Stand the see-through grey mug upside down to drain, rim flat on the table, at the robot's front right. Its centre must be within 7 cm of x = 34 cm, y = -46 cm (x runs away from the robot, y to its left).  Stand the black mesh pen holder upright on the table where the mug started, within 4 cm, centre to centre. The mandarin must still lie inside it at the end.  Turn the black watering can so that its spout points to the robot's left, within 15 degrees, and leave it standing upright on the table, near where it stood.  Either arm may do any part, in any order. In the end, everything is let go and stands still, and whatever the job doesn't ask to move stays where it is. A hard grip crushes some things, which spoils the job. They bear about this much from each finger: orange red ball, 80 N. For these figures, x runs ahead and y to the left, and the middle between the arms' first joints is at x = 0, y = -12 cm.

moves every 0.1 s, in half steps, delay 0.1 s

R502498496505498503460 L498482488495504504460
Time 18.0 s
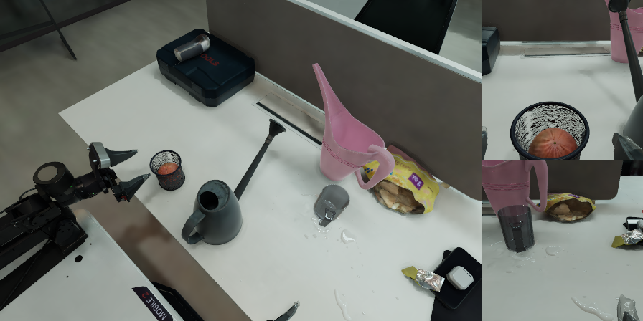C556 R539650257564512576576502435088 L435648347582510557557497418087

R502498496505498503460 L498484488495504504460
R497500500504496505460 L499488490498504501460
R497502503501498502460 L501502494498504501460
R498502501501500502460 L502498496500504500460
R500500500501500502474 L502496496500502500473
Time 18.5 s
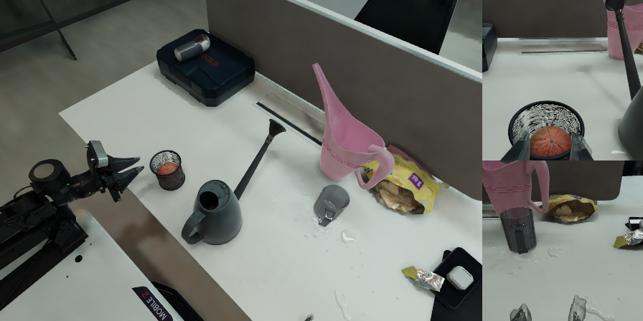C556 R539650257563512577577504436016 L435646346582512555556496417018

R502500499500500500493 L502496496500502500492
L500496500
hold
hold
hold
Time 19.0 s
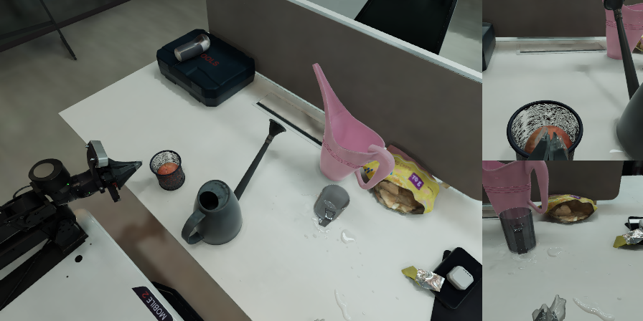C556 R540650257563512577577505436000 L435646346583513555555496417000

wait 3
R486486514495500504514
R473470527491502508506
R464458535488504510500
R463462534488508510500
R459474535486508512508
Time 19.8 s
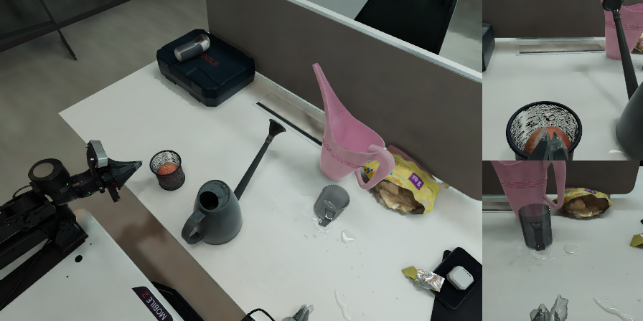C556 R532645263559520578579504439002 L435646346583513554555496417000

R459478535486510512508
R456480534485510513510
R454480536486510514506
R454484536486508514509
R453486537486508514507
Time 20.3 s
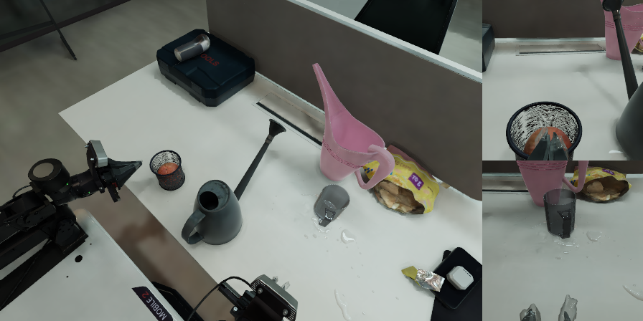C556 R520640274558536573578503437016 L435646346583513554555496417000

R450488537485506513510
R449488535485506513507
R450490534483506514510
R451490535483506514507
R449492535480506514510
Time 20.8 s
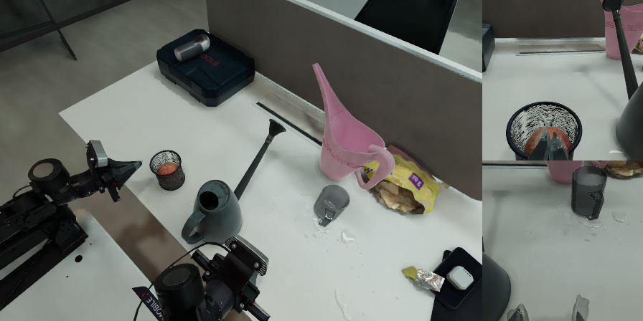C556 R506638285554552566577502436031 L435646346583513554555496417000

R446494535479504515507
R447496534479504515511
R447496534479502515508
R444496533477502516511
R444496533476502518508
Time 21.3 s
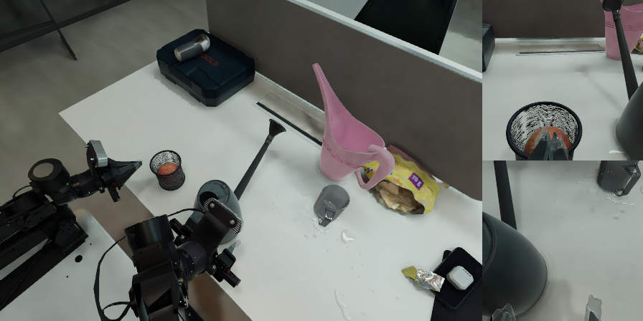C556 R492636296547569556576502435048 L435646346583513554555496417000

R448498531476502518505
R452498527474502516500
R455498522477502514500
R462500516479502512500
R480500504485502507500
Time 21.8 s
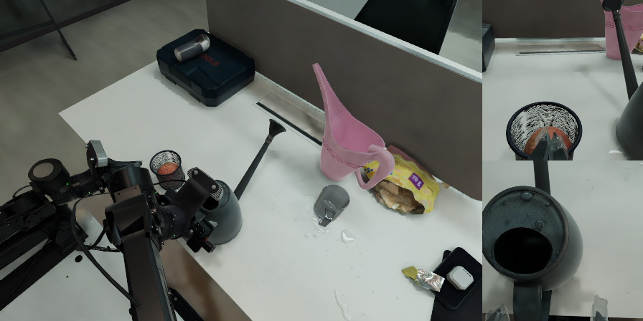C556 R479635305536583542575502434054 L435646346583513554555496417000

R484500503487500506500
R484498506487500506500
R487500506488502505500
R491502502487502503500
R493500501490502503500
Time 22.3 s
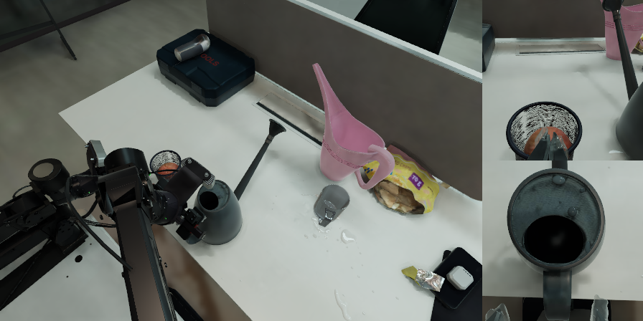C556 R474636309530589535575501434054 L435646346583513554555496417000

R493500501490502503500
R496500498491502502500
R497504497491500502500
R497506497491500502500
R496506498491500502500
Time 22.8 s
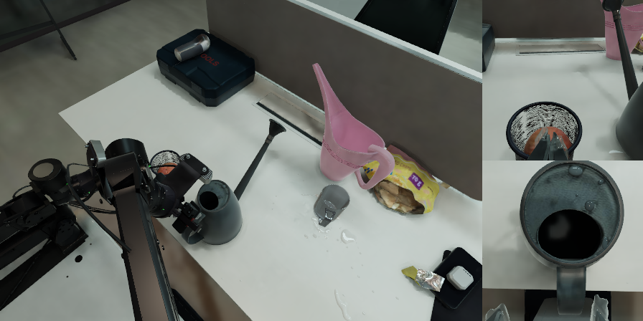C556 R471637311526592530575500433054 L435646346583513554555496417000

R499502496493502501500
R503498495
R506496492
R506498492
R506498492
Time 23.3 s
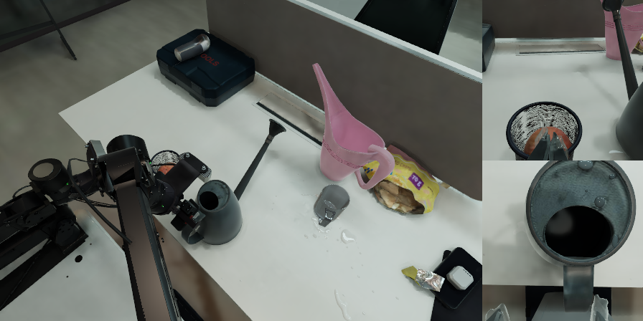C556 R470637311525593527574500433054 L435646346583513554555496417000

R506498492
R505498493
R505498496
R503498497
R503496500
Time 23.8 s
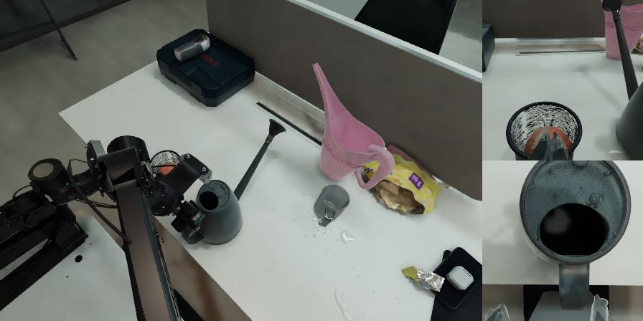C556 R470638310525593526574498433054 L435646346583513554555496417000

R503496500
R503496500
hold
hold
hold
hold
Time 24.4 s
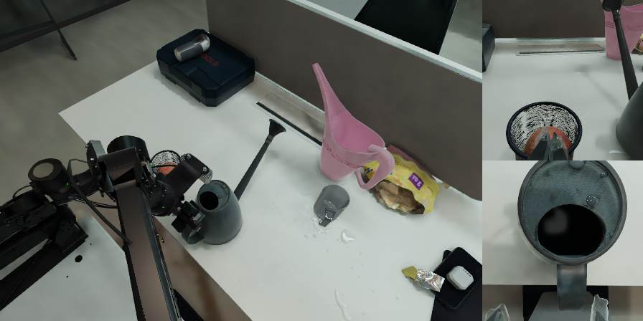C556 R471637310526593526574498433054 L435646346583513554555496417000

R508496488
R517492473
R513510478
R505530493
R498530504
R497526505501498502493
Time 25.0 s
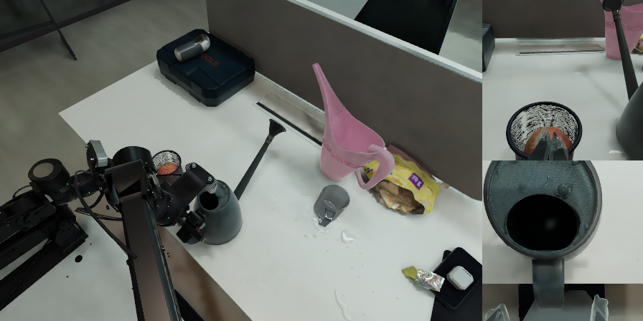C556 R474640306526593525574497432054 L435646346583513554555496417000

R497524503503498503493
R497520503501498502495
R495518504501498502495
R495516504
R497518503
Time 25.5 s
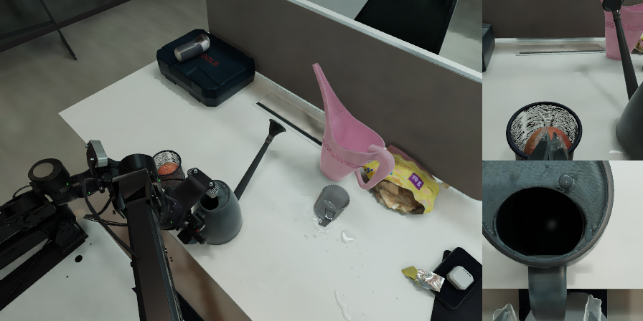C556 R474645306526593526574498432044 L435646346583513554555496417000

R497512503
R497512503
R496514501
R497516500
R497508503501498502466
